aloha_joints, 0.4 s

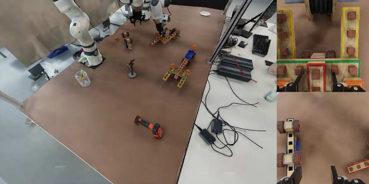R joints 34 -15 11 -143 38 129 -111, 259 -132 252, -22 39 -89, 74 66 10, 53. L joints -66 34 13 -101 16 123 -123, 436 86 87, 19 34 -92, 87 -50 -1, 47. Camera 821 -1087 765, -29 48 -83, 87 49 -2
[-1.144, 0.598, 0.229, -1.764, 0.285, 2.152, -2.151, 0.54, 0.592, -0.270, 0.196, -2.497, 0.658, 2.252, -1.943, 0.61]

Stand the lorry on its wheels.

[-1.162, 0.556, 0.226, -1.733, 0.278, 2.072, -2.146, 0.53, 0.632, -0.306, 0.350, -2.617, 0.551, 2.386, -1.728, 0.60]
